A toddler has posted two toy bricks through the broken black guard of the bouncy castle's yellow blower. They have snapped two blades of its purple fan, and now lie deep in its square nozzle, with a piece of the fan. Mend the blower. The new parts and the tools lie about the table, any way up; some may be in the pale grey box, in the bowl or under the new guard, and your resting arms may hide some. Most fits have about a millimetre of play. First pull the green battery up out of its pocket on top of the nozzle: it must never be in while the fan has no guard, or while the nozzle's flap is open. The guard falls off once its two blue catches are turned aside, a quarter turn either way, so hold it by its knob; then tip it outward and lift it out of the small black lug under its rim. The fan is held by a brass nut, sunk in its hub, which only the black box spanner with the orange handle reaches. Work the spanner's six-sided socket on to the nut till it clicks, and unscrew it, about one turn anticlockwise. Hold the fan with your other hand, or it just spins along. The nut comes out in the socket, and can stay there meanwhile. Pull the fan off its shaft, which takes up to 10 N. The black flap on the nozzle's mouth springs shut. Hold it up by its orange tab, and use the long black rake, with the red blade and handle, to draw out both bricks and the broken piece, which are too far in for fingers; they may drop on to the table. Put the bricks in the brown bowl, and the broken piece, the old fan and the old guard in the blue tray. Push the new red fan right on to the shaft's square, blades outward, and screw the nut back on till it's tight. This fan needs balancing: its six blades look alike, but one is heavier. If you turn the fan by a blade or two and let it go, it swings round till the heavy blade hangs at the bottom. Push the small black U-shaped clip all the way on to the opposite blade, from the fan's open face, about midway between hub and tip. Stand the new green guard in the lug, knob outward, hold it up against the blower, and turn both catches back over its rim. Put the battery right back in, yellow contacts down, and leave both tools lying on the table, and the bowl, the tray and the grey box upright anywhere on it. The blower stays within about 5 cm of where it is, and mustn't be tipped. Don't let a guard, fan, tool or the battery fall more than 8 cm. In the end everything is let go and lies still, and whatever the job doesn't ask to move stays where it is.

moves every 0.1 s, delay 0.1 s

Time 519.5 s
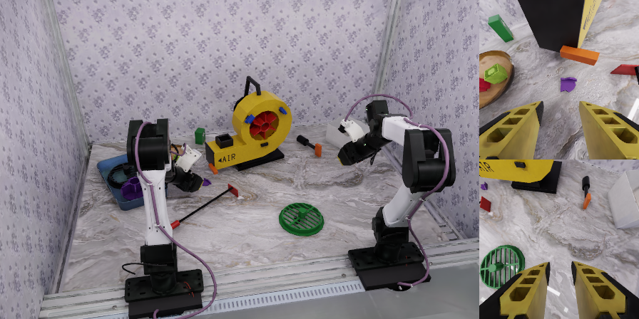C536 R581701530463579548581501559028 L459727536544565562577510437048

L508494501501502497500
L508494501501502497500
L508494501501502497500
L507494501501502497500
L507494501501502497500
L507494501501502497500
L507494501501501497500
L507494501501501497500
L506494501
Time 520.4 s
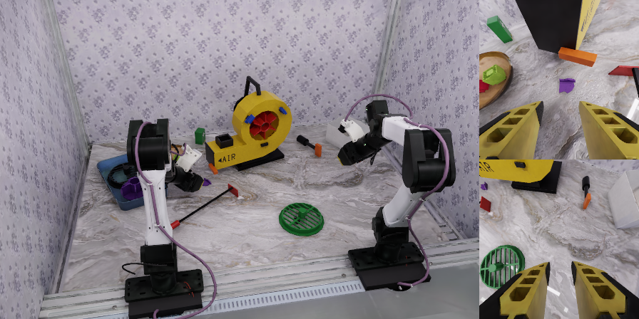C536 R581701530463579548581501559028 L460726536544564562576509436048

L506495501
L505495501
L505495501
L505495501
L505495501
L505495501
L504495501
L503496501
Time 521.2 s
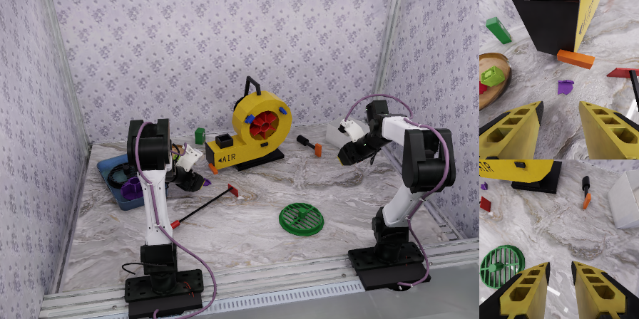C536 R581701530463579548581501559028 L461726536546564562576508436048

L501496501
L500497501
L507503505498501499500
L512508509497501498500
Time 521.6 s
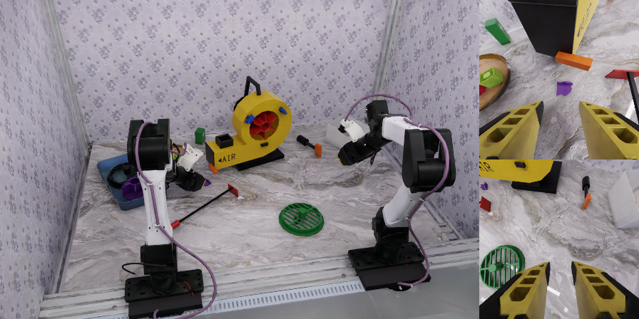C536 R581701530463579548581501559028 L462726536546563562576507436048

L513510511496501497500
L510510513496500497500
L506506514498500498500
L505504514499500498500
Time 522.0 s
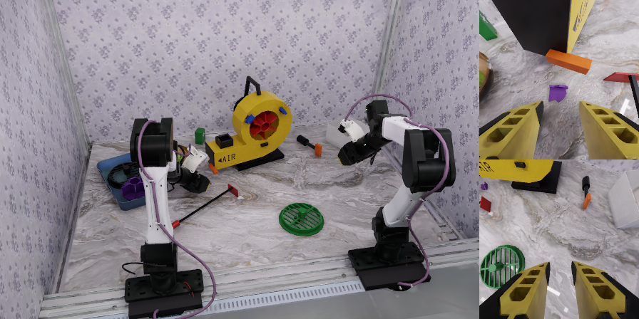C536 R581701530463579548581501559028 L466730538549565558575501434048

L504502511
L504502510
L504502510499500499500
L504502512
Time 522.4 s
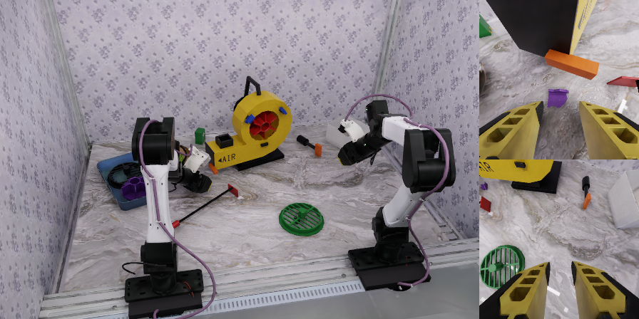C536 R581701530463579548581501559028 L467732539550565556575499434048

L504503512
L504503510499500500500
L502502507
L500500507
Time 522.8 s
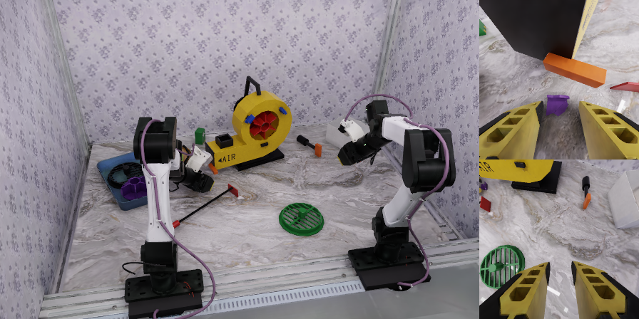C536 R581701530463579548581501559028 L469733541551566556575498434048

L498500505
L498500505
L498500505
L498500505
L498500505
L498500505
L498500505
L498500504
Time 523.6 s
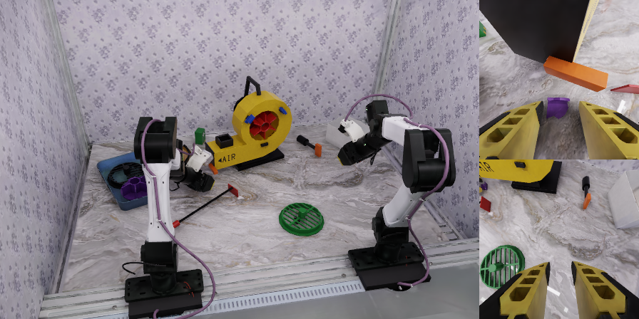C536 R581701530463579548581501559028 L469733542551565556575498434048

L499502501
L499503499
L499503498
L499503498
L499503498
L499503498
L499503499
L499503498
L499503499
L499502499
L499502499
L499502499
L499502499
L499502499
L499502499
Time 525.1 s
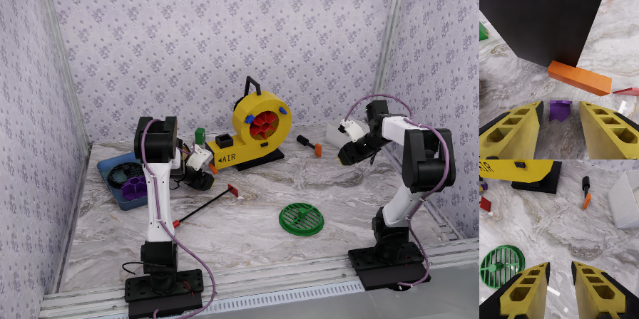C536 R581701530463579548581501559028 L469733543551565556575498434048

L500503501
L502505503
L502504502
L501503502
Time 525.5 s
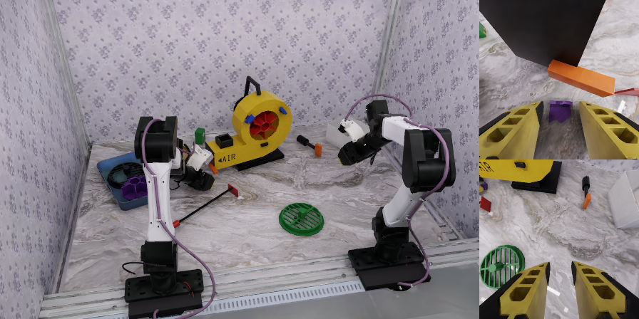C536 R581701530463579548581501559028 L470734543552566555575497433048

hold
L498500502
L498500502
L498499502
L498499502
L498500502
L498500502
L498499502
L498499502
L498499502
L498500502
L498500502
L498500502
L498500502
L498500502
L498499502
L499499501
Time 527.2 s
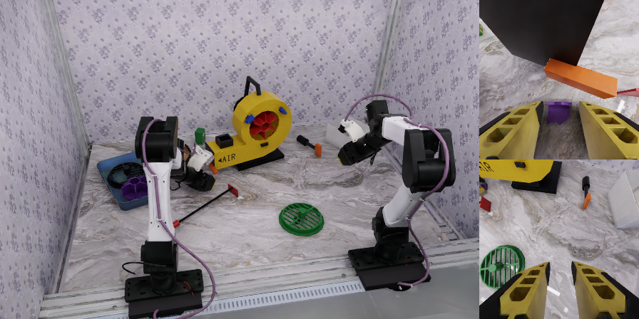C536 R581701530463579548581501559028 L470734543551566555575498434048

hold
hold
L500499501501500500494
L500499501501500500494
L500499501501500500489
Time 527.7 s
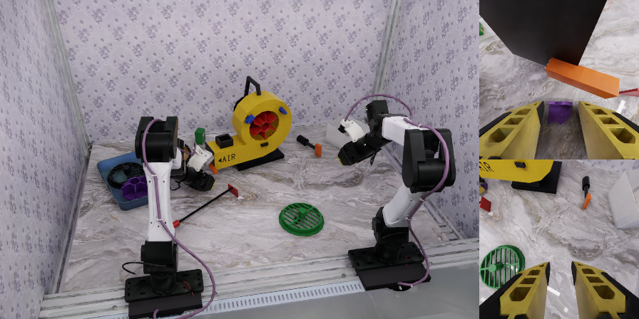C536 R581701530463579548581501559028 L470734543551566555575498434043

L500499501501500500489
L500499501501500500489
L500499501501500500489
L500499501501500500489
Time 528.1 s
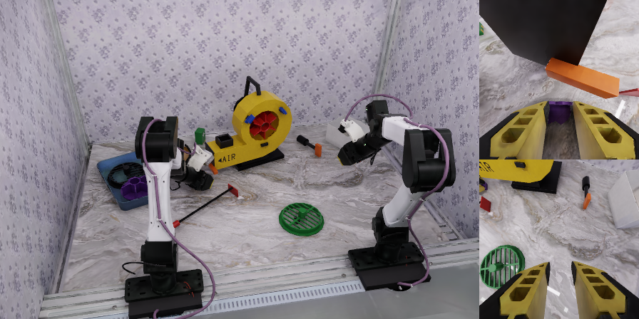C536 R581701530463579548581501559028 L470734543551566555575498434032

L500499501501500500489
L500499501501500500494
L500499500500500500494
L497492496500500500494
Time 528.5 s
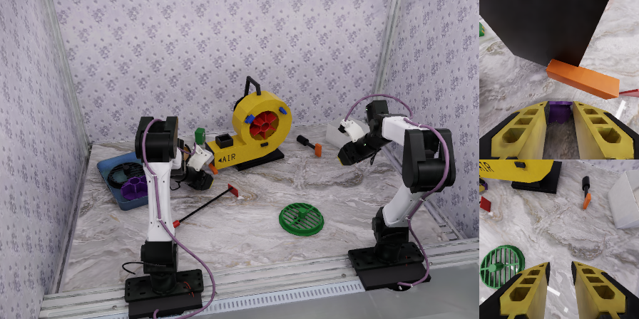C536 R581701530463579548581501559028 L470734543551566556575498434031

L494485493500500500504
L491474489
L489463484
L486453482
L486451479
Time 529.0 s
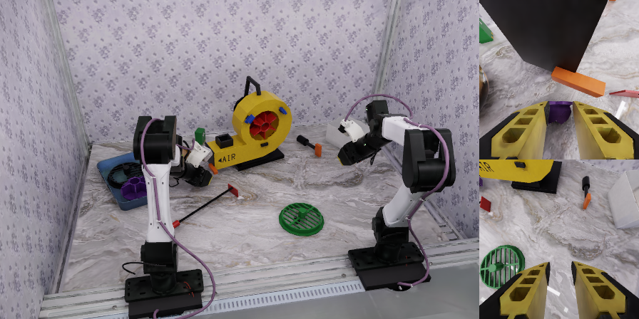C536 R581701530463579548581501559028 L468728543550565557576499435031

L493468479498503499500
L499483483497504499500
L502492487497504498500
L503493489498504498500
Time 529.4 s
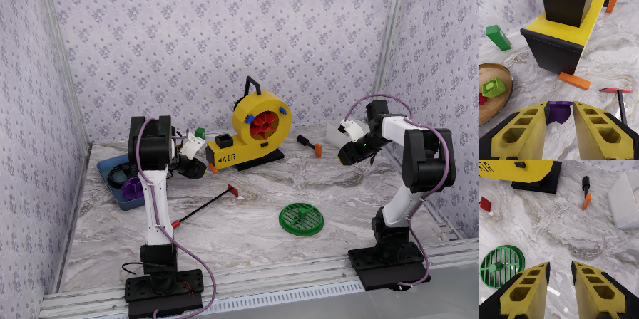C536 R581701530463579548581501559028 L464720540548566557577499436031

L502491492499504498500
L502490493500504498500
L502489494501504499500
L502489495501504499500
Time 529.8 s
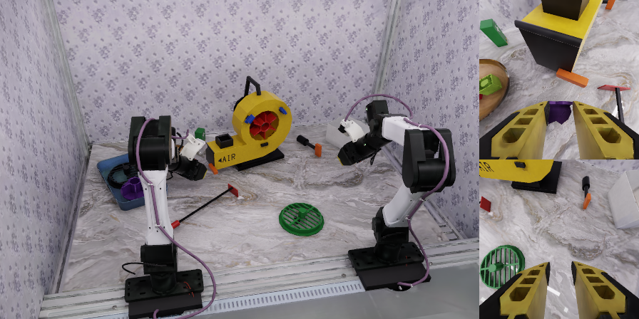C536 R581701530463579548581501559028 L465720539549567556577498436031

L502489495501504499500
L502488495501504499500
L502488495501504498500
L502488495502504498500
L502488496502504498500
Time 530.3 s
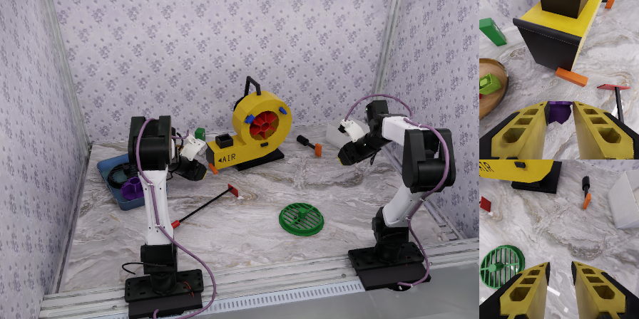C536 R581701530463579548581501559028 L465721539549567556577498436031

L502488496502503499500
L502488496502503499500
L502488496502503499500
L502488496502503499500
L502488496502503499500
L501488496502503499500
L501490497501503499500
L500495497
L500499498
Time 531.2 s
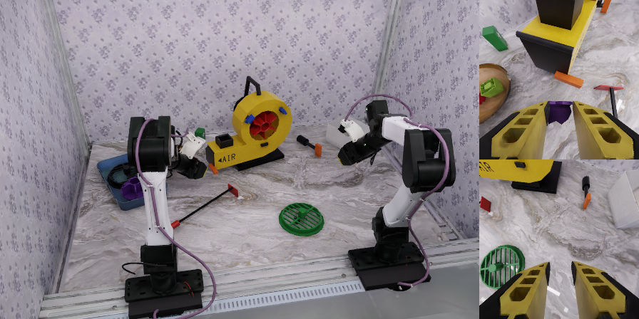C536 R581701530463579548581501559028 L465718538550566556575498434031

L500498499
L500498500
L499497500
L499497500
L486495506498501502500
L472492512495501505500
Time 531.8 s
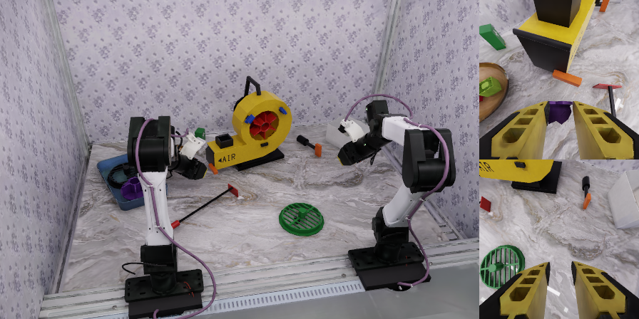C536 R581701530463579548581501559028 L465718538550567555575498434031

L461490517493502507500
L472502508492502505500
L474517498486503505500
L473523494482504506500
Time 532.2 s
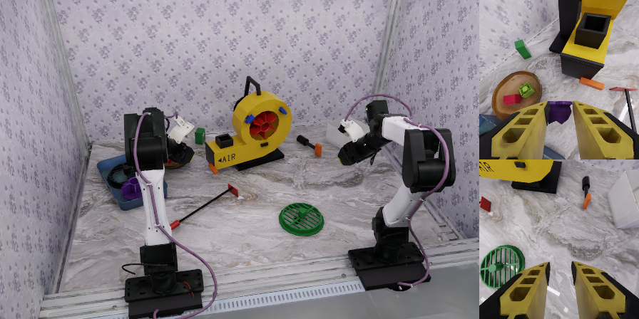C536 R581701530463579548581501559028 L454709545546569557575504434031

L464518501483504507500
L470515499487503506500
L469519492484503507500
L467524489481504507500
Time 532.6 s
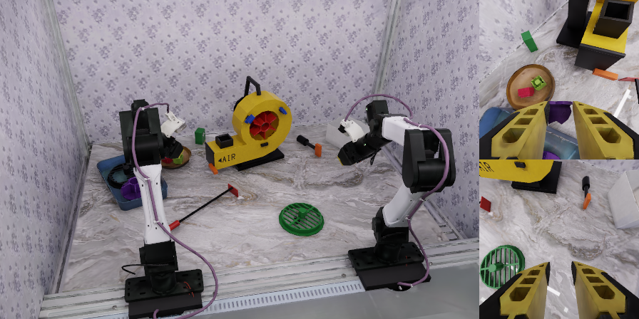C536 R581701530463579548581501559028 L444707549543575550573504432031

L461524492481504508500
L466525488483503507500
L473526480482504505500
L480526478482504504500
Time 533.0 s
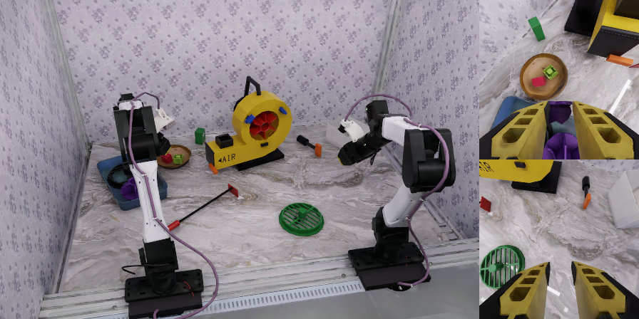C536 R581701530463579548581501559028 L432707551539581544571504429031

L481525479483504503500
L482525479484503502500
L484524480485503502500
L487524482486503501500
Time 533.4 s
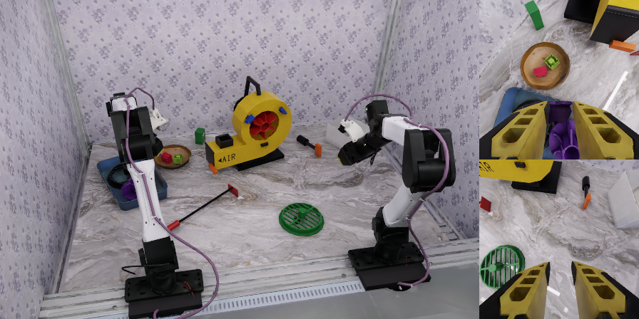C536 R581701530463579548581501559028 L427707550538584538568502427031

L489524483487503501500
L490523484487502501500
L490523484487502501500
L490522485487501501500
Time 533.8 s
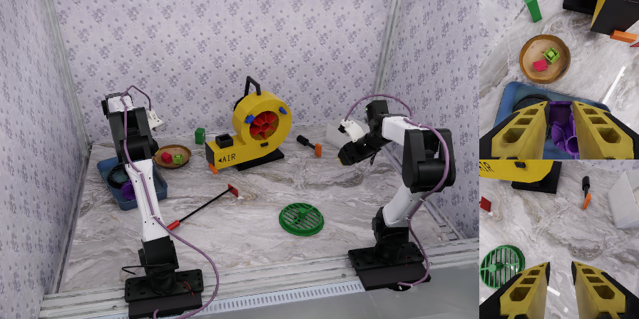C536 R581701530463579548581501559028 L424707548537587533566500425031

L492522486488501500500
L495522486489500500500
L497522486490500499500
L498522487490500499500
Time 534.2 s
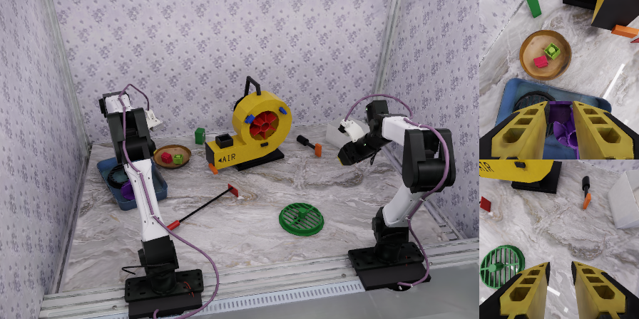C536 R581701530463579548581501559028 L422707548537587532566500425031

L498522488490500499500
L499522488490500499500
L498522489490500499500
L498522489491500499500
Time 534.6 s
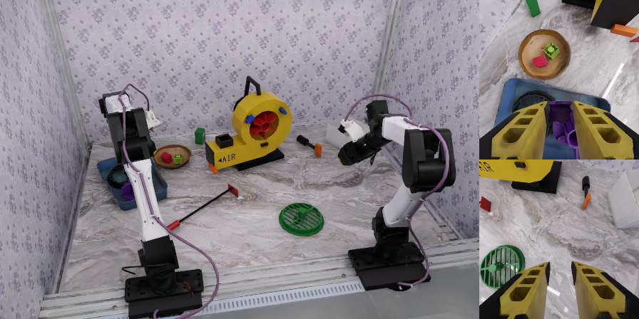C536 R581701530463579548581501559028 L423708547537588531565499424031

L498521489491500499500
L498521489491499499500
L498521489491499499500
L498521489491499499500
L498521489491499499500
L498521489491499499500
L499520490491499499500
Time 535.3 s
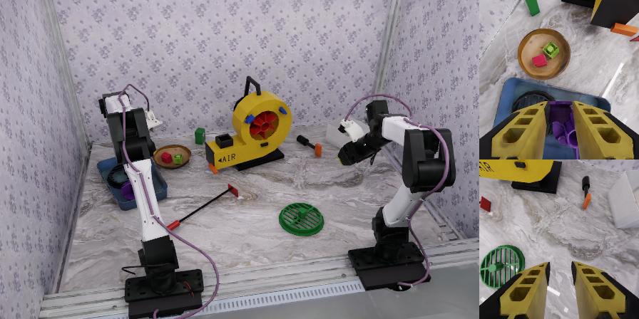C536 R581701530463579548581501559028 L422709547537588529565497424031

L499516491493500500500
L500508494496500500500
L500502496
L501501497
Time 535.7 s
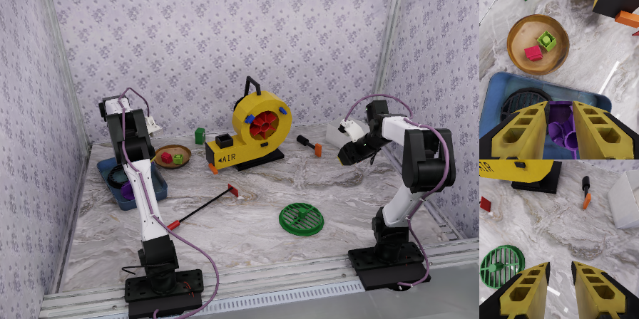C536 R581701530463579548581501559028 L422713545537589525566494425031

L501501497
L501501497
L501501497
L501501497
L501501497
L501501497
L501501498
hold
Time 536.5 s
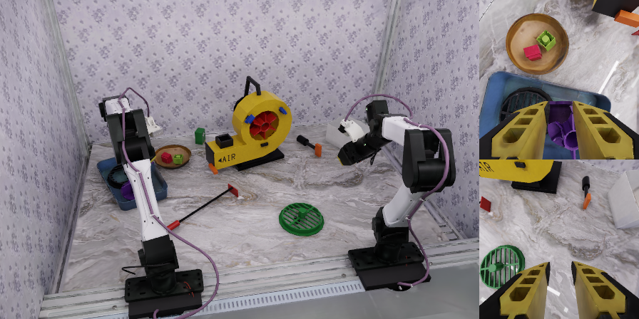C536 R581701530463579548581501559028 L422713545537589525566493425031

hold
L500513499
L500523498
L500528499
L498525504
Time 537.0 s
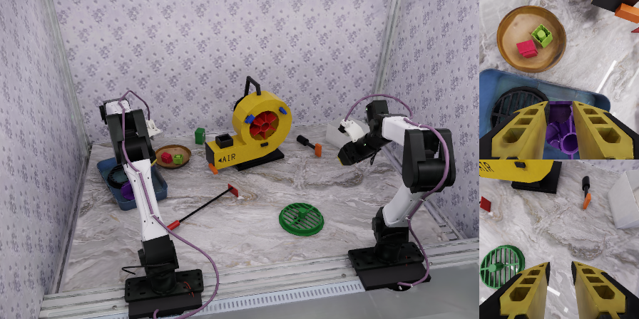C536 R581701530463579548581501559028 L423718542539590521566489425031

L496521509504499501500
L496520509505499501500
L497520508504499501500
L497515508503499501500
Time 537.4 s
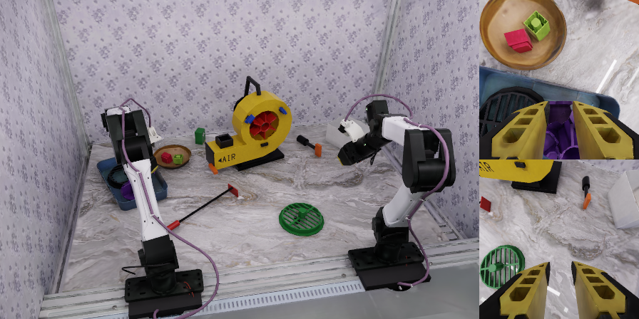C536 R581701530463579548581501559028 L423723542538590522566490425031

L497512509504499501500
L497512508503499501500
L498513506
L498514506
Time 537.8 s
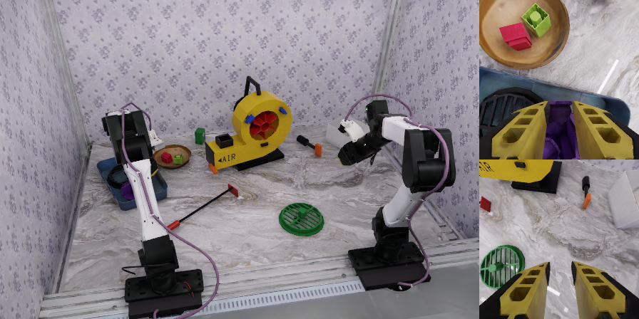C536 R581701530463579549581501559028 L422725543538590523566491425031

L498514505
L499513504
L499511504
L499510503
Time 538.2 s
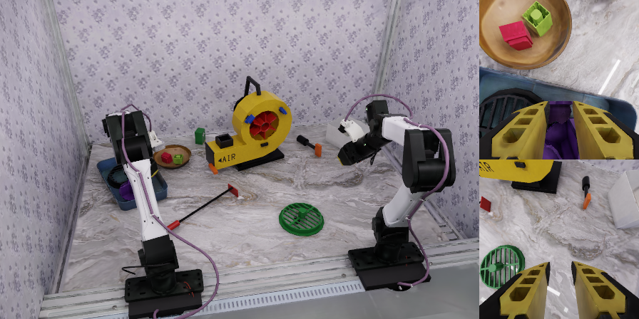C536 R581701530463579548581501559028 L422726543538590524566492425031

L499509503
L499509504
L499509503
L499509503
L499509503
L499508503
L499508503
L499507503
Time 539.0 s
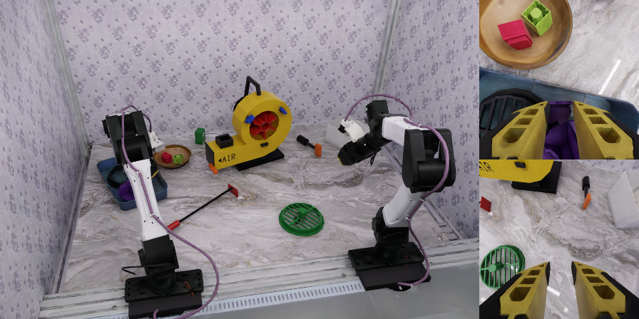C536 R581701530463579549581501559028 L422727544537590524566492425031

L499506503
L499506502
L499506503
L499505503
L499505502
L499505503
L499505502
L499505502
L499505502
L499505502
L499505502
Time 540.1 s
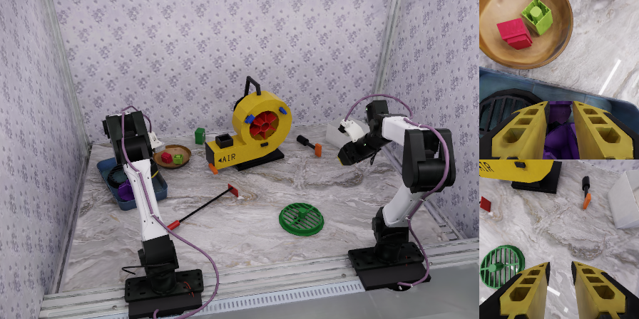C536 R581701530463579549581501559028 L422727544537590524566493425031

L499505502
L500504501
L500502501
hold
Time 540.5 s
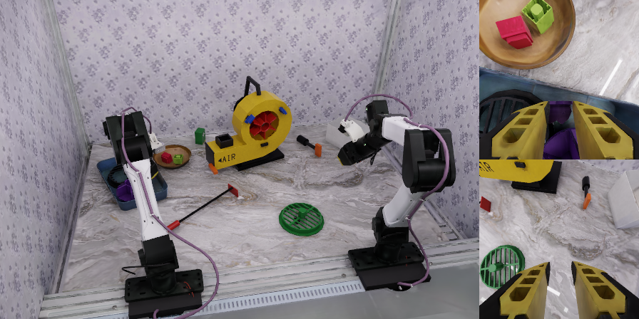C536 R581701530463579549581501559028 L422728544537589524566493425031

hold
hold
L500500500500500499514
L500500500500500499513
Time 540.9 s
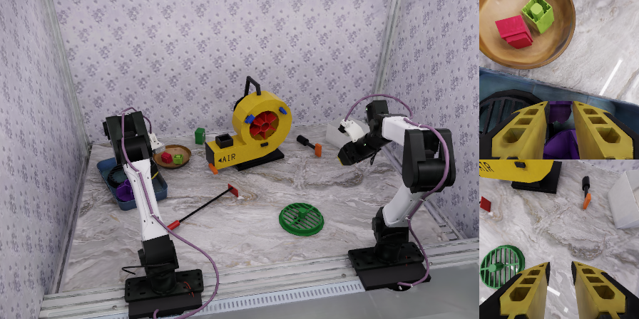C536 R581701530463579549581501559028 L422728544537589524566493425033

L500500500500500500508
L500498501
L500497501
L500497501
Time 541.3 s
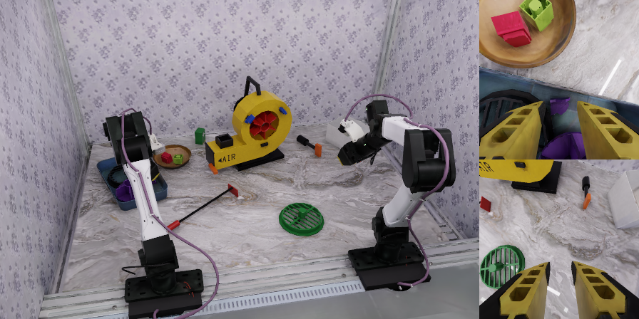C536 R581701530463579549581501559028 L422729544538590524566492425043

L498478500
L497460499
L503445495502501499500
L510434491503502498500
L526445482504505497500
L538452480507507496500
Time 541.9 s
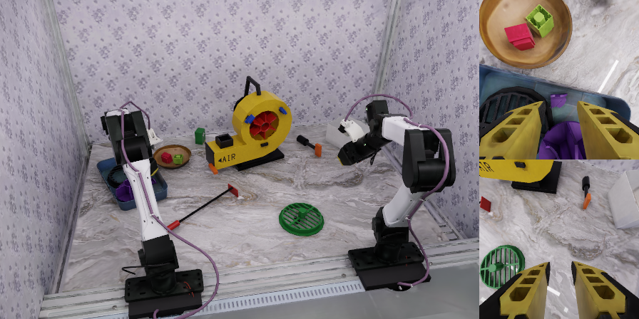C536 R581701530463579549581501559028 L422722542538590522566490426043

L547461479509509494500
L553471483510510493500
L553475490512511493500
L551475492514510493500
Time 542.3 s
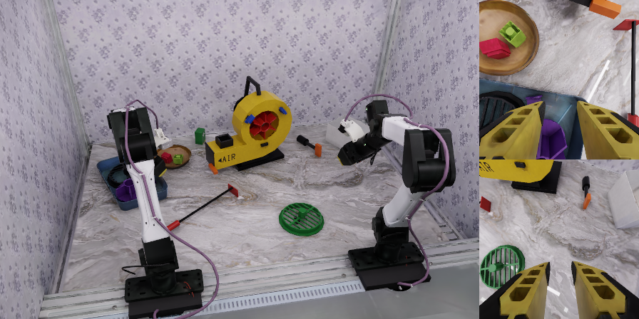C536 R581701530463579549581501559028 L435719533544588519561487422043

L549472493516509493500
L549471493516509493500
L549471494516509493500
L549472494515508492500
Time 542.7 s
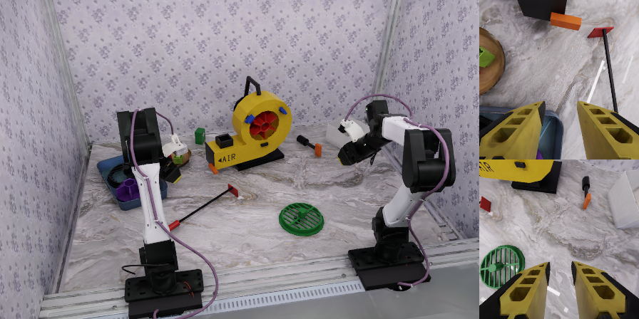C536 R581701530463579549581501559028 L449718527549585520553489416043

L550474493515508491500
L549474492514507491500
L550474492514507491500
L550474492514507490500
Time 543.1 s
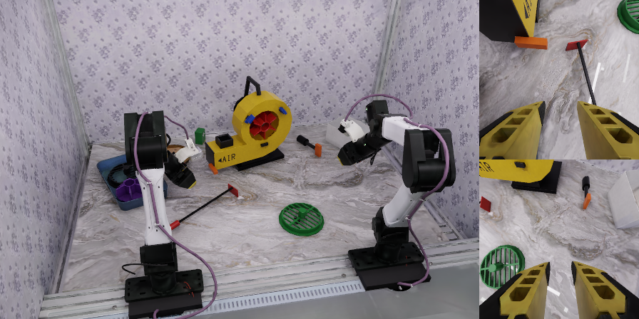C536 R581701530463579549581501559028 L462719520555581520546491412043

L550474493514508490500
L550474493514508490500
L550474492514508490500
L550474491513507489500
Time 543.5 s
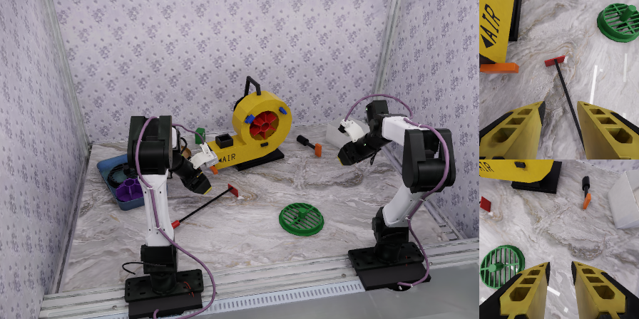C536 R581701530463579549581501559028 L476719515560578519538494408043

L550474491513507489500
L550474491513507489500
L550474491513507489500
L550473491513507488505
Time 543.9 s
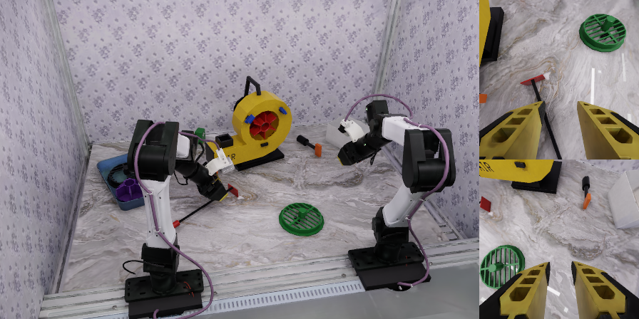C536 R581701530463579549581501559028 L489719508565574518531496405043

L550472491514507488505
L550472491513507487500
L550472491513508487500
L550472492514507487500
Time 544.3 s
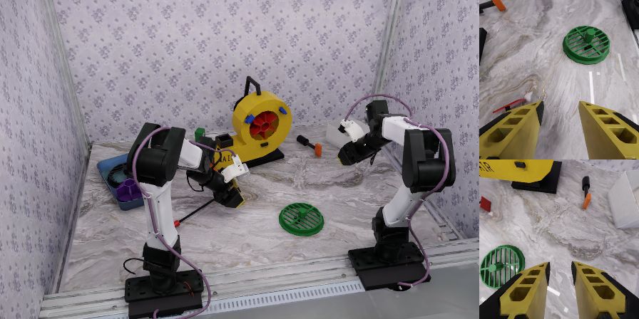C536 R581701530463579549581501559028 L503720502570569516523499403047

L550472491514507488500
L551472491513507488500
L548472495514506488500
L543475498513504489500
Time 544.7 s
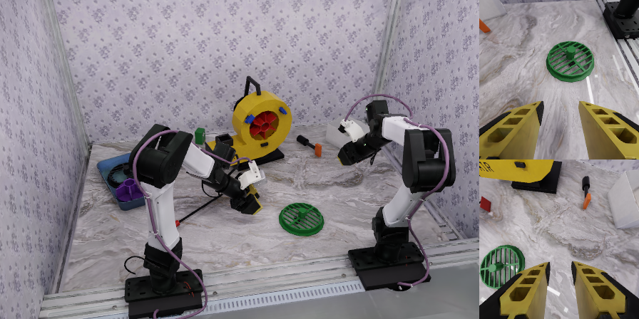C536 R581701530463579549581501559028 L517718496577563513514503401047

L533480500511502491500
L528487504508501493500
L524491507507499494500
L523492507506499495500
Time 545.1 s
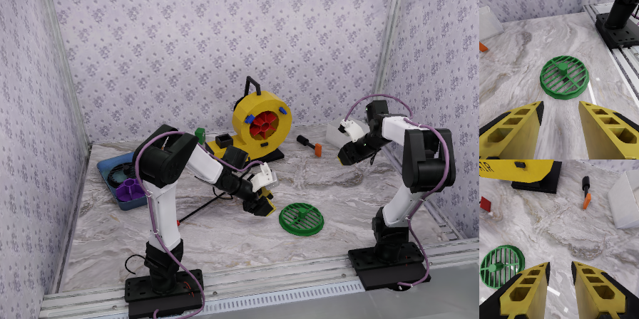C536 R581701530463579549581501559028 L525719494579560513512506401047

L522489508506499495500
L520486508507500494500
L519484510507500494500
L519483510508500494500
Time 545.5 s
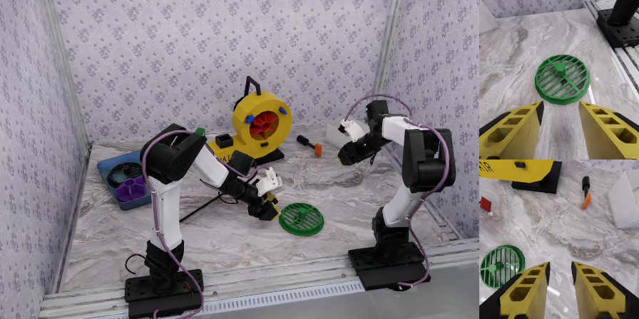C536 R581701530463579549581501559028 L528722493579560513512505401047

L520482510508500494500
L521481510508500494500
L519479511507500494500
L516477512508500493500
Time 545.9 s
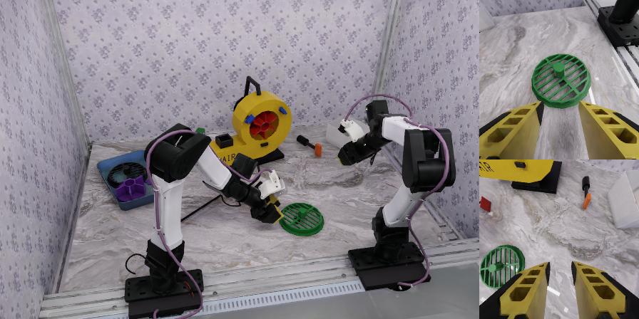C536 R581701530463579549581501559028 L530724493578561512512505401047

L515475513508500493500
L515474512508500493500
L514475512508500494500
L514475511508500494500
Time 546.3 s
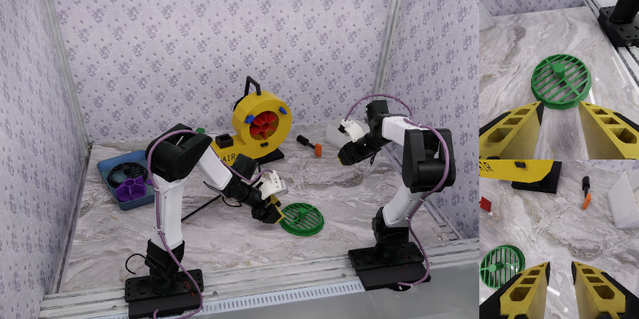C536 R581701530463579549581501559028 L530724493579561513512505401047

L514475511508500494500
L514475511508501493500
L514475511508501493500
L514475511508501493500
